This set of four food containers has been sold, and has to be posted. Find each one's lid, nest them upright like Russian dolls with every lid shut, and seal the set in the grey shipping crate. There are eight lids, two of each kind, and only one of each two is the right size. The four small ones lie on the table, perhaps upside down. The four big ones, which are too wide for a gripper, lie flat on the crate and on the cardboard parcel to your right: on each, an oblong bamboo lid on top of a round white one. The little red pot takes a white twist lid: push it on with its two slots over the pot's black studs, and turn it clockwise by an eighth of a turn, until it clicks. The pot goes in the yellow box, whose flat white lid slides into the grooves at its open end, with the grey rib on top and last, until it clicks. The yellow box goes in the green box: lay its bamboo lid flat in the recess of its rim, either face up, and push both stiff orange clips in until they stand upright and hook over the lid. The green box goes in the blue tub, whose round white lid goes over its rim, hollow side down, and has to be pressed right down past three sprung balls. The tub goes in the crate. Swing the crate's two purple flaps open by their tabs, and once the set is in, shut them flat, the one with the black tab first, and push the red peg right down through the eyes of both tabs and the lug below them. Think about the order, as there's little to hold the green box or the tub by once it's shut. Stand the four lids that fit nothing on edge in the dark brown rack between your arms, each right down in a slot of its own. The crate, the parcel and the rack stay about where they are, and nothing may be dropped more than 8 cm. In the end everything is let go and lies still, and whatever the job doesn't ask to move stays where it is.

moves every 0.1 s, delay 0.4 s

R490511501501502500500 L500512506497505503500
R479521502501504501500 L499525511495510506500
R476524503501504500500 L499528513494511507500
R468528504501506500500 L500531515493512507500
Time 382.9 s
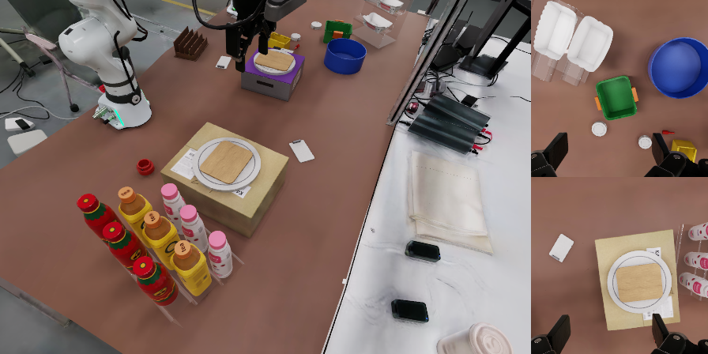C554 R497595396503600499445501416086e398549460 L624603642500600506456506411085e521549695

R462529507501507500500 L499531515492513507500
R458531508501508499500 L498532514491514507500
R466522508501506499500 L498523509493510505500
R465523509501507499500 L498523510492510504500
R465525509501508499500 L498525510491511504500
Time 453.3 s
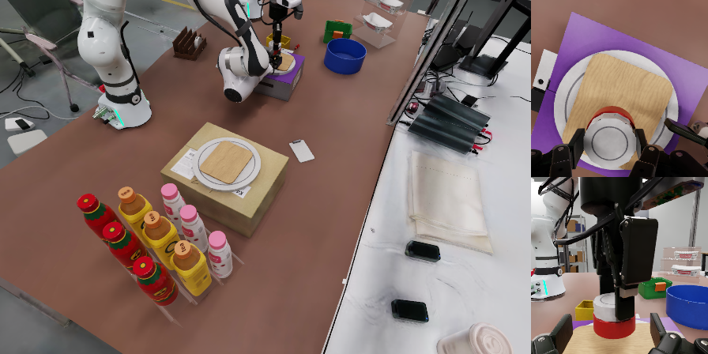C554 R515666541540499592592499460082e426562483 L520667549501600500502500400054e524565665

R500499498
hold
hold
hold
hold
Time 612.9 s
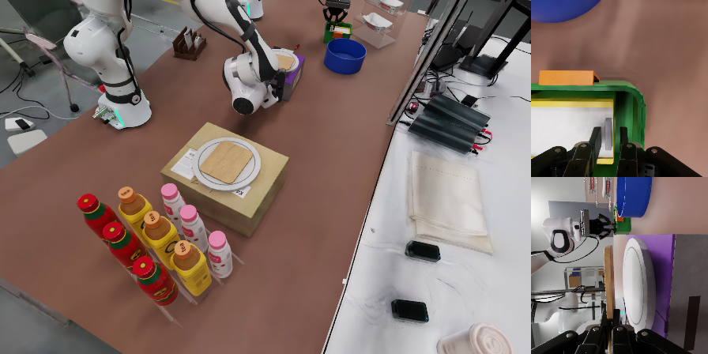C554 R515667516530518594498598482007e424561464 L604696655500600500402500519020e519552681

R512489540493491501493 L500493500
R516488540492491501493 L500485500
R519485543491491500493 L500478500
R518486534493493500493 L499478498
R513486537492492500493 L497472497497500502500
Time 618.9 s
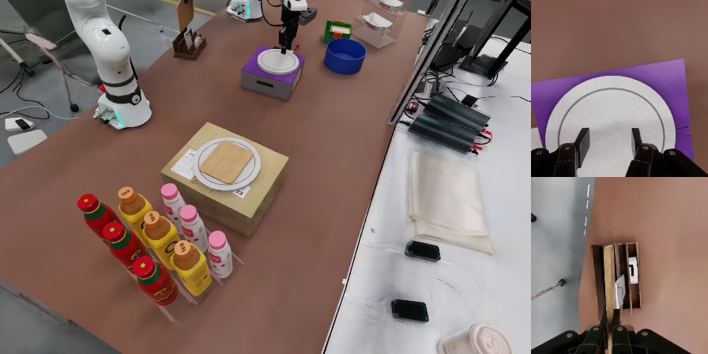C554 R414652605496600505596505473007e381546496 L532671545499599489451490414045e495561657

R495500510498501495493 L475502462501495505500
R500502516499502495493 L475501461501495505500
R500503519499502497493 L481501466501496504500
R501505521500502498493 L486501470501497503500
R501504523 L489502474501498503500
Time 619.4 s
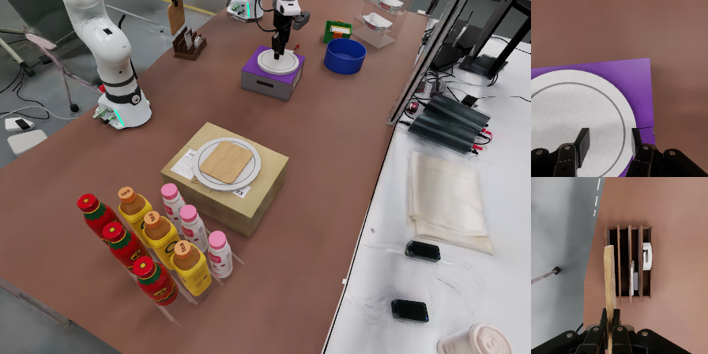C554 R404655602500600499598500478007e378546495 L523671533499599489457489410045e493568651

R502502524501503498493 L490501478501498503500
R503500524501503498493 L491501482501498503500
R502499524502503498493 L492501485501499503500
R502498524502503498493 L492501488502499503500
R502498523502503498493 L492500489502499504500
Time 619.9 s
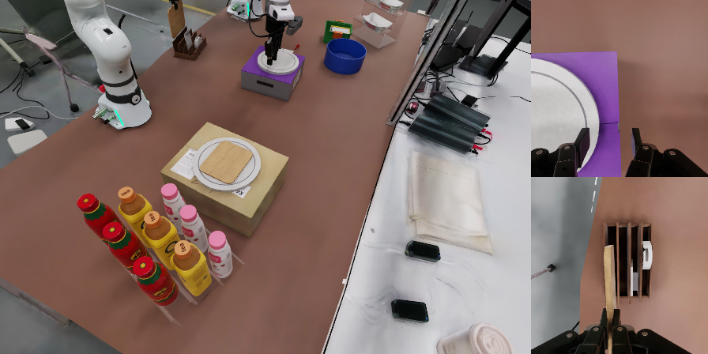C554 R404658602502600496598497479007e379546496 L516671522499599488462488408045e492575645

R502498522502502498493 L492500489502499504500
R502498523502502498493 L492501489501500504500
R502497522502503498493 L494501491501500503500
R502495521502503498493 L495502494501500504500
R502494521502503498493 L496501497502500504500
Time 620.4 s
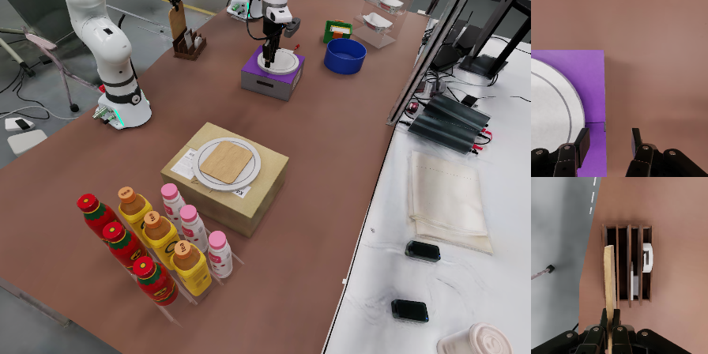C554 R404660603502600496598497479007e381547498 L514670518499599488464488407045e492580642

R502494520502503498493 L497501498502500504500
R502494520502503498493 L497501498502501504500
R501495518 L498501498501501504500
R501496513 L498501498501501503500
R502498507 L498501498
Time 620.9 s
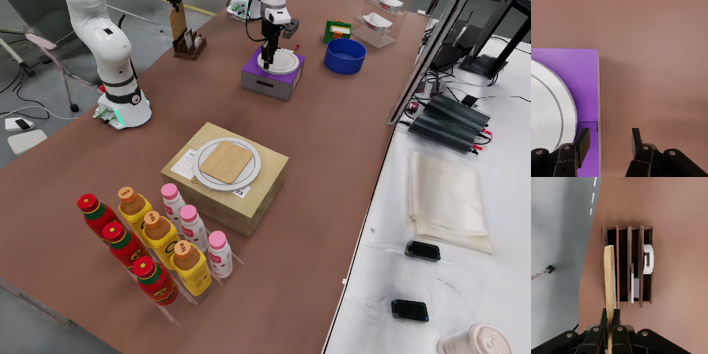C554 R404661604503600496598497479007e382547499 L513671516499599488465488407045e492582640

R502499502 L498501499
R502499498 L497500499
R501498496 L498500500
R500498496
R499498496
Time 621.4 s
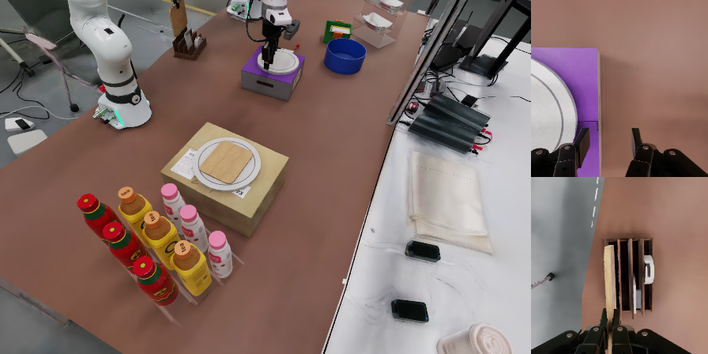C554 R404660609504600498597496477007e384548501 L513671515497599489465489407045e493584639

R499498496
R500498496
R501498497
R501498497
R501498498
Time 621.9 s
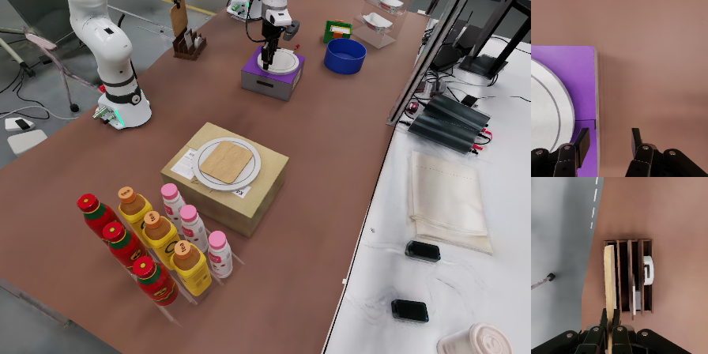C554 R404660609504600498597496477007e384548502 L512671515496599489464489407045e493584639

R500498498
R500498498
hold
hold
R499501499
R499502499
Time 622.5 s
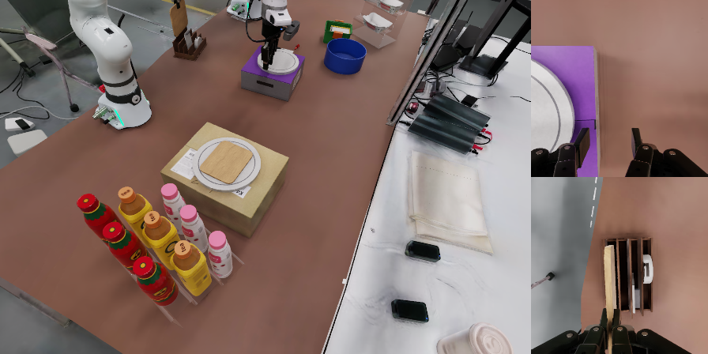C554 R405660609504600498597496476007e384548502 L512671515496599489464489407045e493584639

R499502499
R499506499 L501510501
R499509500 L502521501500499500500
R499511501500499500493 L502529500
R499512503 L503533497
R499510505 L502530495
R500508507 L501525494
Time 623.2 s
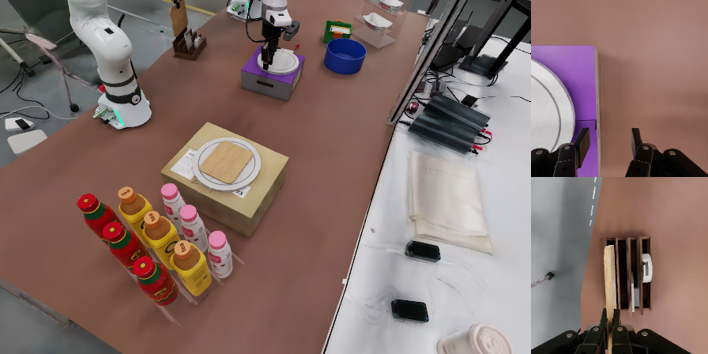C554 R404660608504600497597495477007e383548501 L512672516496599490464489407045e493585639

R500512508 L500519493
R501517508 L500515493
R501522508 L499510493
R500526509 L499507493
R500527509 L500505496
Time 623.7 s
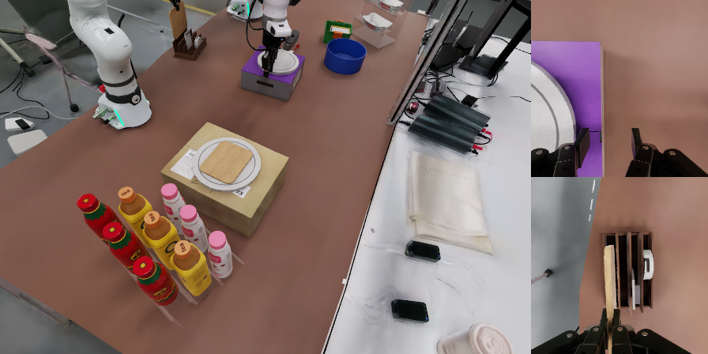C554 R404662607504600496597495477007e384548501 L513681517496600491465490407045e493586638

R499527510 L500504498
R498527510501500499493 L501504502
R496526510500500497493 L501503505
R494525510500500495493 L501500507
R493525511500500495493 L501498509
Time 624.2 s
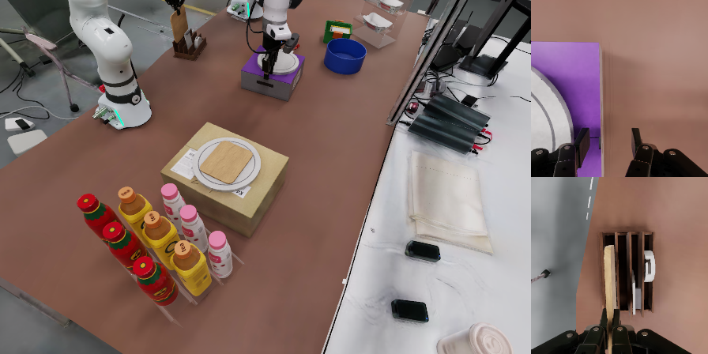C554 R404667606505600496597494478007e385549503 L513684517496599491465490407045e493587638

R494523510501500495493 L502496514
R495523510501500496493 L503495518
R496521509501500497493 L504495521
R496520509501500497493 L504495524
R497520509 L504495525
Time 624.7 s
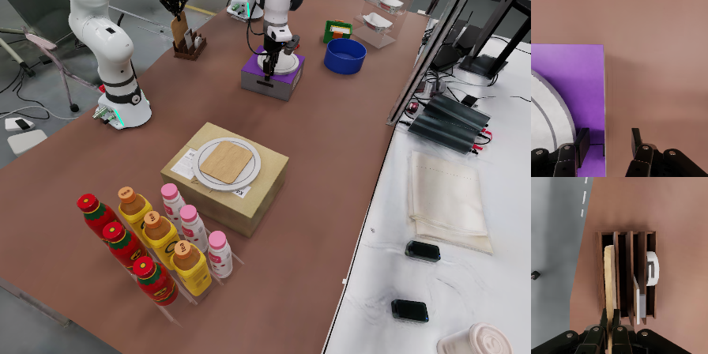C554 R403675607512599494597487478007e387551507 L515686518497599490465489407045e493586638

R497520509501500498493 L504495525
R497516509 L502496519
R498514507 L502496518
R498513506 L502496516
R498513506 L502497515
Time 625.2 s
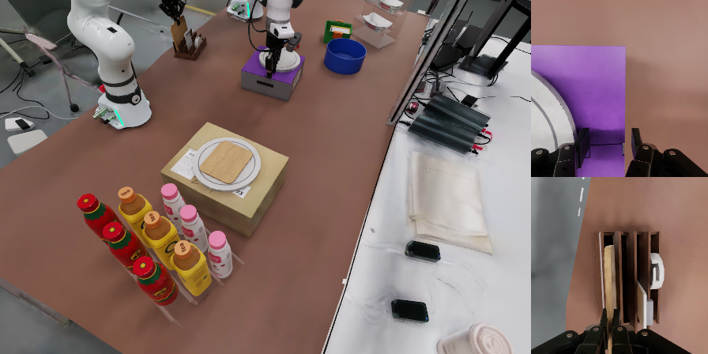C554 R402679607517598494596482479007e388552510 L517686524496599490465489407045e493581641

R498513506 L502497513
R498513506 L502497512
R498512505 L502497512
R498510503 L502497513
R499506503 L502496512
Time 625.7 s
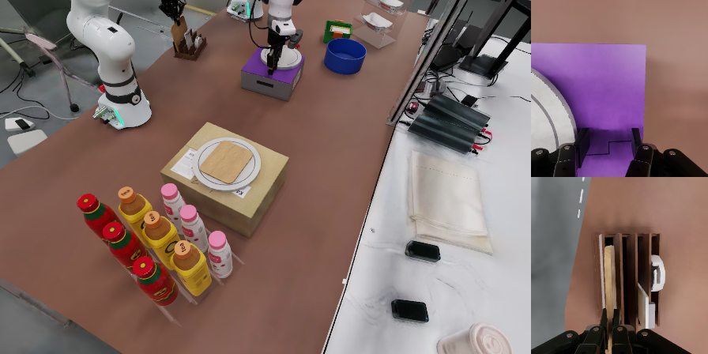C554 R402680608518598494596481479007e388553511 L518685528496599490465489407045e493576644

R500499504 L501496509
R500498504 L500496507
R500498504 L499496504
R500498504 L499497503
R500498504 L499497503
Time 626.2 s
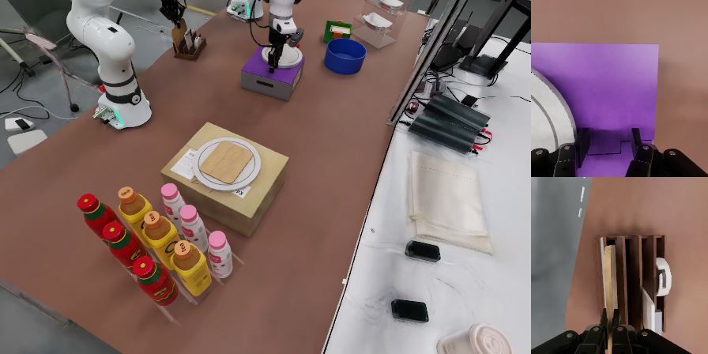C554 R401683608517598494596482478007e389554512 L520686532496599490465489407045e494574646

R500498503 L499497503
R500498501 L499497502
R500498500 L499498501
R500498499
R500498499
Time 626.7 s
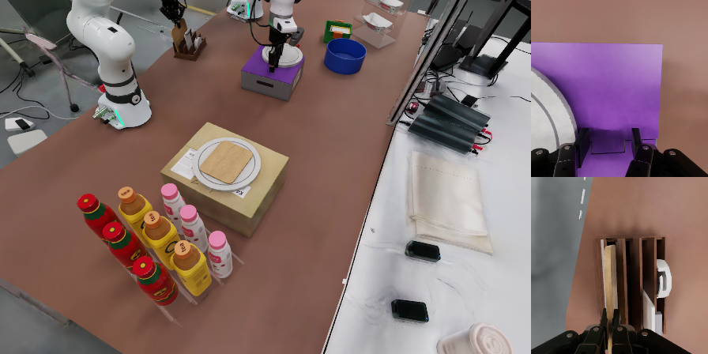C554 R401683609517598494596482478007e390554513 L520685533496599490465489407045e494573647

R500498499
R500498499
R500498499
R500498499
R500498499
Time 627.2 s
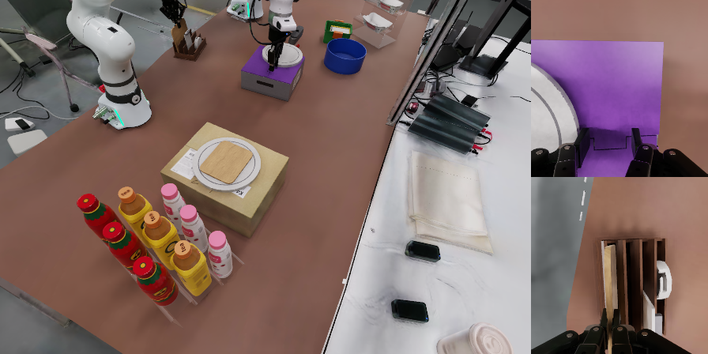C554 R401683609517598494596482478007e390554513 L519684533496599489465489407045e493572647

R500498499
R500498499500500499520 L500487498499500501500
R500498499500500499520 L500473498
R500498499500500499520 L502461505494500503500
R501498499500501499510 L504453513489500505500
R501499498 L504461518490500505500
R501499498 L507467531487500506500
R501499498 L508472539484500508500
R501499497 L506480535486500507500
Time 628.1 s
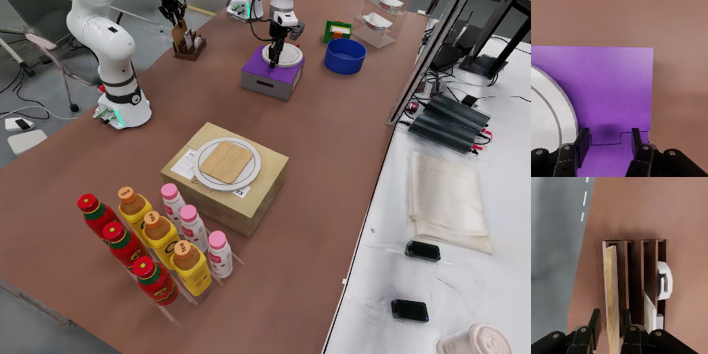C554 R401683610517598495596482479027e390554513 L520678532495599485465484408045e493569650

R501499497 L506485542485501507500
R501499498 L506486545482501508500
R501499498 L504489537485501506500
L507491542485501506500
L507489543483501506500
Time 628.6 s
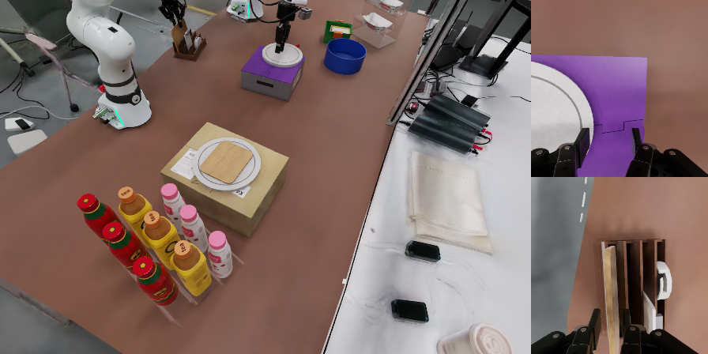C554 R401683610518598495596482478027e390554513 L525667541487593465468463413045e496556664

L505489535484501505500
L507490539484501505500
L508489539483501506500
L506489533484502506500
L505489536483502507500
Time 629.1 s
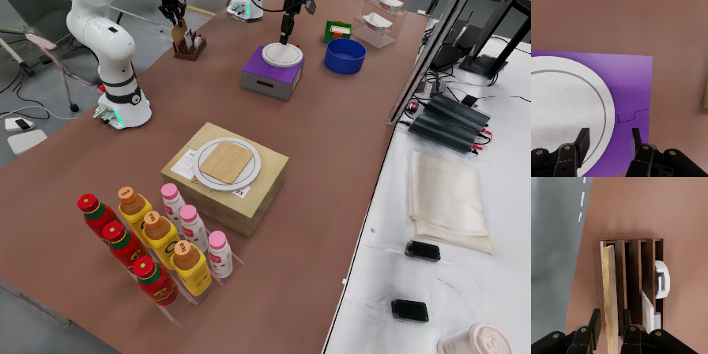C554 R401683609518598494596481478027e390554513 L530666555479581445472441424045e499549677

L506488537480502508500
L505487531482502507500
L508489533481502507500
L509489534479502508500
L507489527481502507500
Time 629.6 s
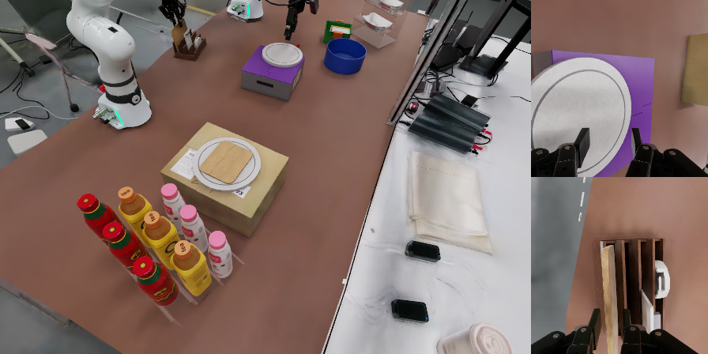C554 R401683609518598494596481478027e390554513 L534667568476569432477427435045e501546685

L509494529480501507500
L510498529478501508500
L508500522482501506500
L510513518483500506500
L509520511485500506500
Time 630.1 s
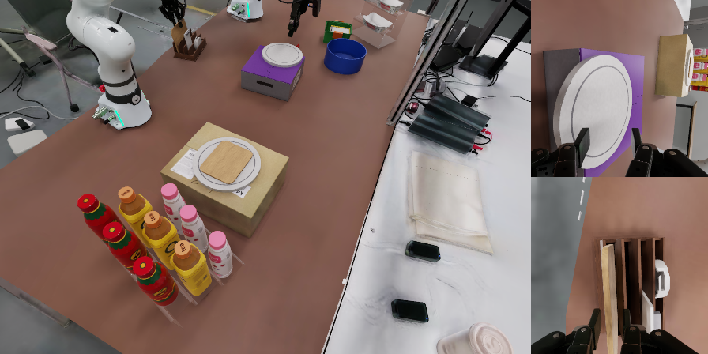C554 R401683609518598494596481478027e390554513 L539668583469548418484412455045e505545690

L507524506486501506500
L507524503488501505500
L507522497491501503500e533524471
L506517491494501502500e527521478
L505512487495501502500
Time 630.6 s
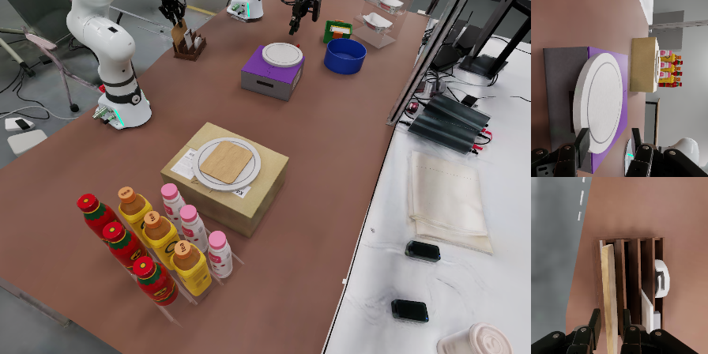C554 R401683609518598494596481478027e389554513 L540671592467529410490404473045e512548687

L503507485495501502500
L502505486495501502500
L501505487496501501500
L501506488496501502500
L501506489496501502500
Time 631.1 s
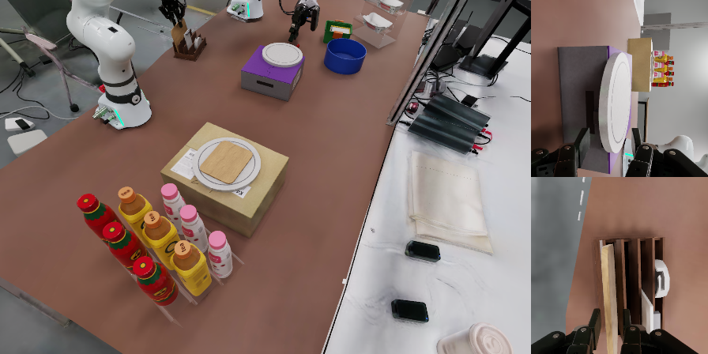C554 R402683609518598494596481478027e389554513 L541680594466522408493402479045e521555678

L502503490496501502500
L502501491496501502500
L503498491496501501500
L503497491496501501500
L502496491496501502500
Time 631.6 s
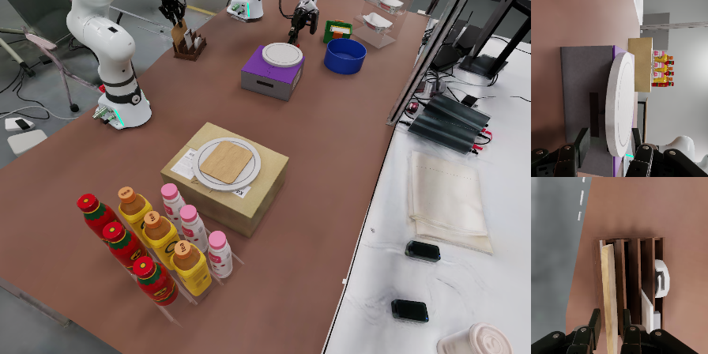C554 R402683609518598494596481478027e389554513 L540683593466521408493402480045e523557675

L502496492496501502500
L502498493497501502500
L502500496
L501501498
hold
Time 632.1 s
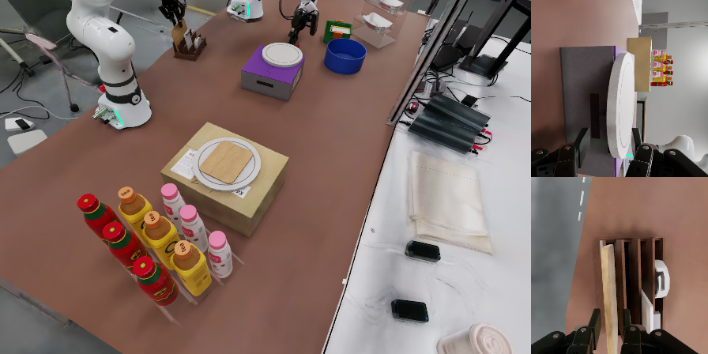C554 R401683609518598494596481478027e389554513 L541683591466519408493402482045e524558674

hold
L498498501
L498498501
L498498501
L498498501
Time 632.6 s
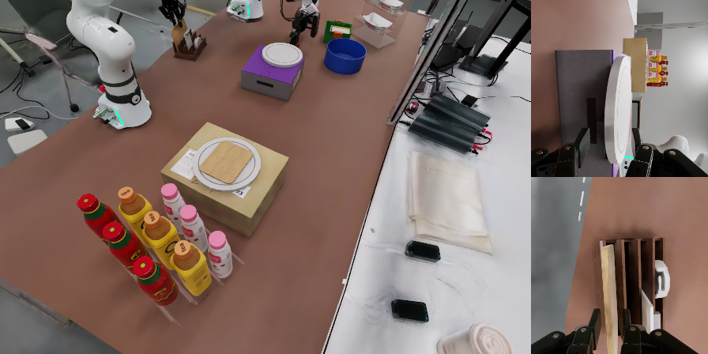C554 R401683609518598494596481478027e389554512 L542683590465517408494401484045e526560673

L498498501
L498498501
L498498501
R499489500 L496498495
R499477500 L493497489
R500463499 L492497485
R500452497 L493497482
R499455496 L496499483
R507462487498502502500 L498500484502498499500
R515471477499506503500 L499502484503498499500
R523477470499508504500 L500502484503498499500
R529484462499509504500 L500502485503497499500
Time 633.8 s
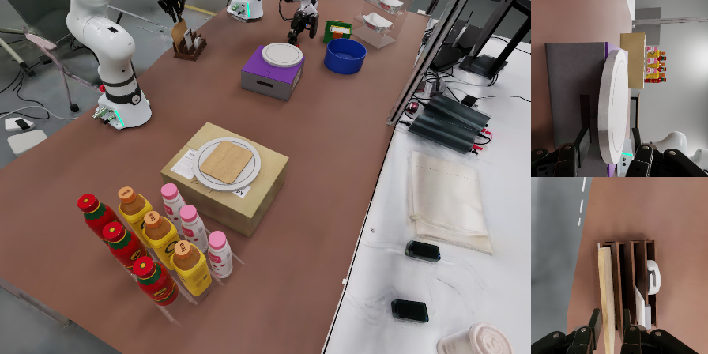C554 R402674610519598496595481477027e386551509 L538682587463515408494401486045e525560672

R531487458499510503500 L501502487503497500500
R531489456500511503500 L501502488503497500500
R520492467500507503500 L502502491502497500500
R520492468500507503500 L503502493502497500500
R520492468501508503500 L504502494502497500500
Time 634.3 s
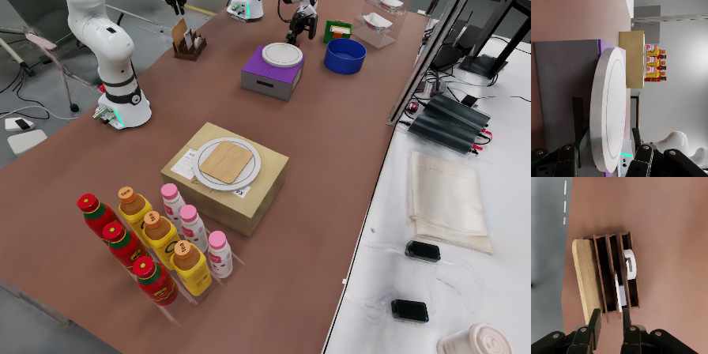C554 R409664603516599495593483468027e381547500 L537682583462516409493401486045e524560671

R525492465501509503500 L504502494503497500500
R520493472501507503500 L504502494503497500500
R521493471501507503500 L502501495
R521493470502508503500 L501500497
R525492466502509503500
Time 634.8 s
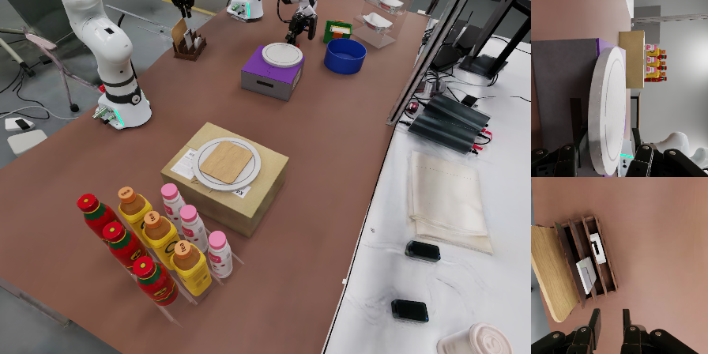C554 R419661590514599494588485456027e377545492 L536682582463516409493401486045e524560671

R519493473501506502500
R520492472501507502500 L501499501
R520492470502508503500
R524492466502509504500
R519493472501506503500
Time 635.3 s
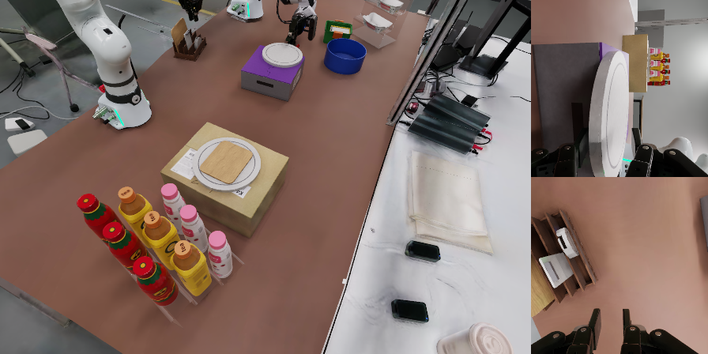C554 R429659579511599494582488445027e373544486 L537682580465518408493402483045e523560670

R520493471501507503500 L500500502499500501460
R519492470501508503500 L500500502499500501460
R522492465501509504500 L500500502499500500460
R517493471501507504500 L500500502499500500471
R517492469501507504500 L499500501499500500484
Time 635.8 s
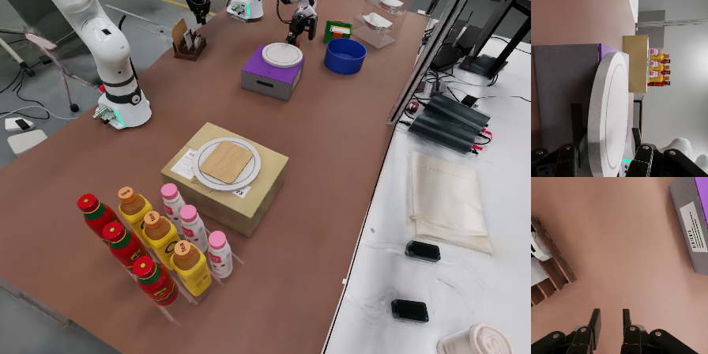C554 R439657568509599495575490435027e371544481 L537682580465518408493402483044e522559670

R517492467501508504500 L499500501499500500484
R519492463501509504500 L499500501499500500484
R513493470500506504500
R513494468500507504500
R513494466501508504500
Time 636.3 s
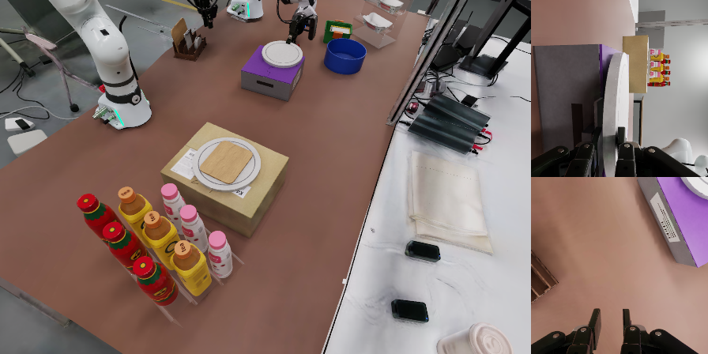C554 R448655558507600497567493426027e369544478 L537682580465518408493402483016e522559670

R516494461501509504500
R511494469501507503500
R510494467501507503500
R509494465501508503500
R511495459501509504500
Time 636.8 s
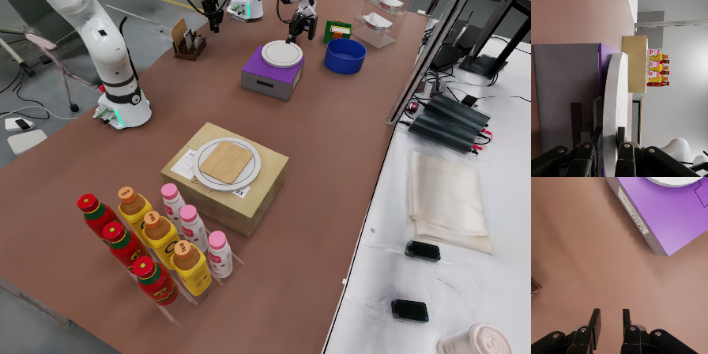C554 R456653545505600497558495419027e368544476 L537682580465518408494402483015e523559671

R508495467501506503500e491501501
R507496465501506503507e491501501
R507496463500507503507
R507496458500509503507
R504496468500506503500
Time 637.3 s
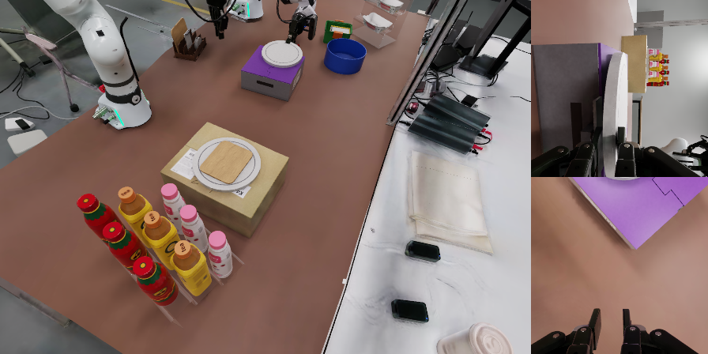C554 R462652532504600498547497412027e366544474 L537682580465518408493402484015e523559671

R504496465501506503500
R503497461500507503500
R504497455500508503500
R503497463500506502500
R502498461499506502508
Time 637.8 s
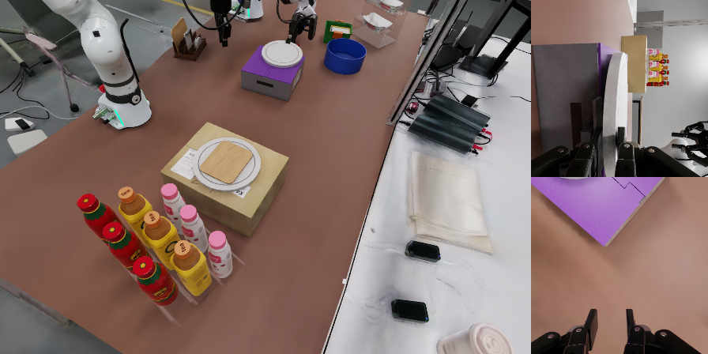C554 R467651518502600499536499407034e364544473 L537682580465518408493402484015e523559671

R501498458499506502508
R501499452499507502508
R500498460498505501500
R499498457497505501505
R498499455497505501505
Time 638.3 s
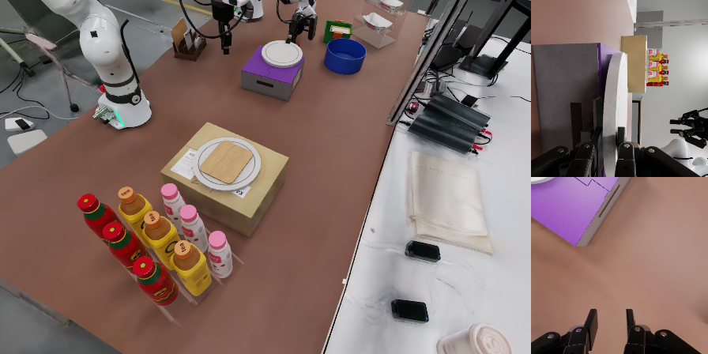C554 R470651506501600501526501403038e362544472 L537682580465517408493402484015e523559670

R497500449497506501505
R497499458497505501500
R497499457497505501505
R497499455497505501505
R497500449497506501505
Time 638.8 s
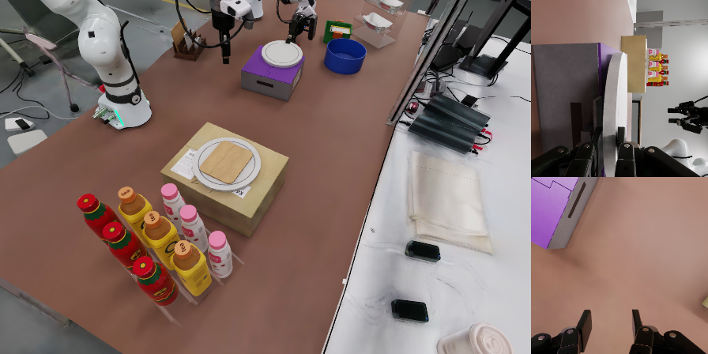C554 R471652492500600502516502401047e360545471 L537682580465517408494402484015e523559670

R497500458497504501500
R497500456497505501505
R498500454497505500505
R498500449497506500505
R499500458497504500500
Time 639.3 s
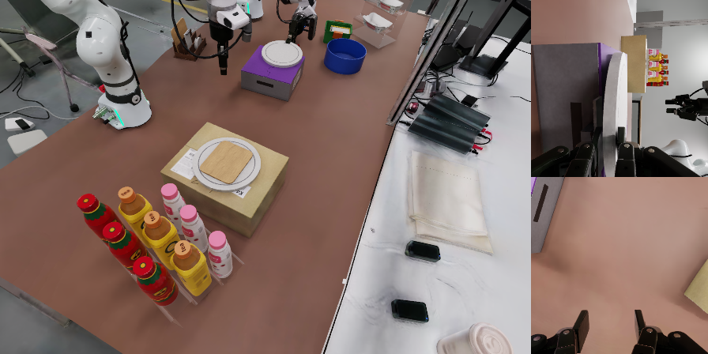C554 R470653477500600503505503400052e359545470 L537682580465517408494402484015e523559670

R499501456497505500505
R500502454496505501505
R501503448496506501505
R502502457497504501500
R503503455497505502505
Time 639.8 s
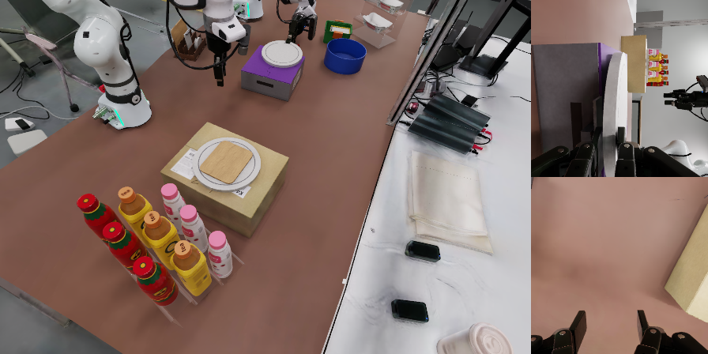C554 R469654463500600503496503400057e359545470 L537682580465517408494402484015e523559670

R504504451496505502505
R505504444496507503505
R506503453496505503500
R507503451496505503504
R507503448496505503500
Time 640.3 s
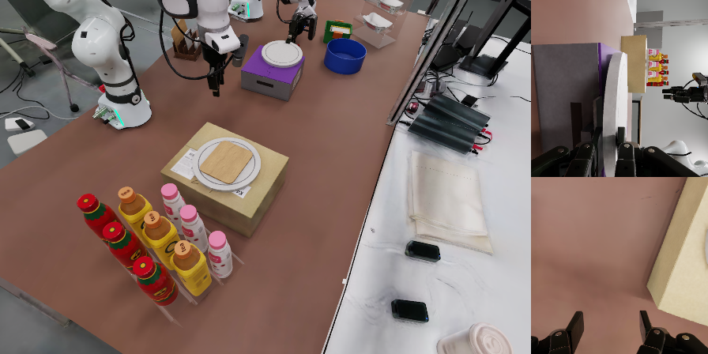C554 R468655450502600503486504401065e358545470 L537682580465517408494402484015e523559670

R507504442496506503500
R506503451496504503500
R505503449496505504506
R505503447496505504506
R505504442497506504506
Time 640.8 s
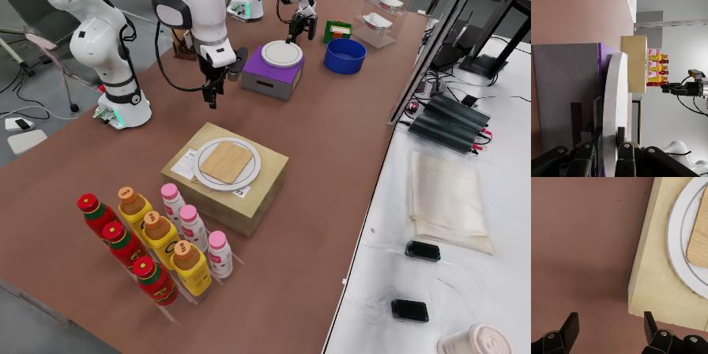C554 R468656436503600503476504403071e362545469 L537682580465517408494402484015e523560670

R505503451497504504500
R505504450497505504505
R506504451497506503505
R507504451498506503505
R506504455499505503500
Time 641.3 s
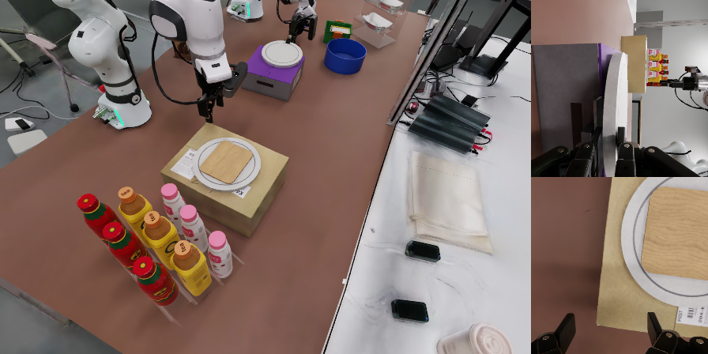C554 R468657421502600502467503406077e368544468 L537682580465517408494401484015e523560670

R507504461499504503500
R508504466500503503500
R508503471500502502500
R507503475500502502500
R507502477
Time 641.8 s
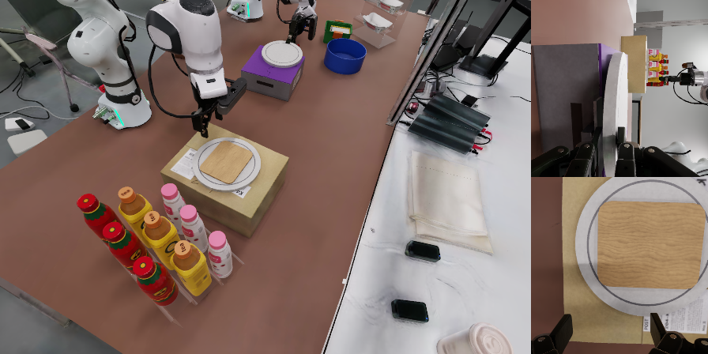C554 R467658406502600500459501409082e375544466 L537682580465517408493402484015e523560670

R506502480
R507502481500501502500
R506502481
R506503481500501502500
R506502483
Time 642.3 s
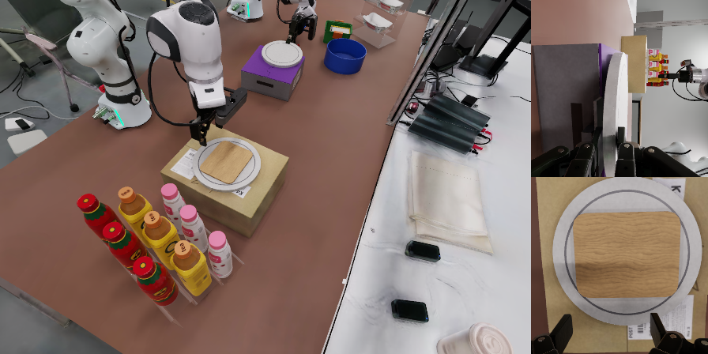C554 R468658399501600500455500411082e380544464 L537682580465517408493402484015e523560670

R506502486
R506502489
R506502490
R506502491
R505502492
